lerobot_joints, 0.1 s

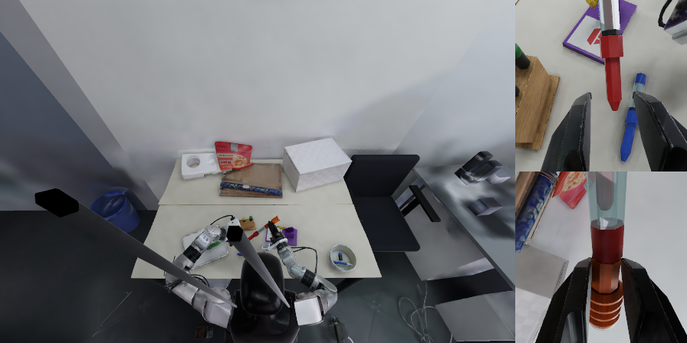R joints -32 -39 45 -23 -83 28 18, 347 -47 166, 91 41 3, -21 42 88, 17. L joints -60 74 -40 -9 -60 36 -43, 297 84 143, 22 -76 -61, -94 -34 9, 26. Camera -77 16 1019, 66 0 -75, 1 -100 0
{"right_j1.pos": -31.7, "right_j2.pos": -39.1, "right_j3.pos": 44.6, "right_j4.pos": -22.7, "right_j5.pos": -82.8, "right_j6.pos": 28.0, "right_j7.pos": 18.1, "right_grip.pos": 20, "left_j1.pos": -59.7, "left_j2.pos": 74.0, "left_j3.pos": -40.5, "left_j4.pos": -8.9, "left_j5.pos": -60.3, "left_j6.pos": 35.9, "left_j7.pos": -42.7, "left_grip.pos": 32}

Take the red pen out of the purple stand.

{"right_j1.pos": -31.7, "right_j2.pos": -38.9, "right_j3.pos": 44.6, "right_j4.pos": -22.7, "right_j5.pos": -83.0, "right_j6.pos": 28.1, "right_j7.pos": 18.0, "right_grip.pos": 0, "left_j1.pos": -56.8, "left_j2.pos": 72.2, "left_j3.pos": -40.4, "left_j4.pos": -9.5, "left_j5.pos": -60.4, "left_j6.pos": 33.6, "left_j7.pos": -39.5, "left_grip.pos": 32}
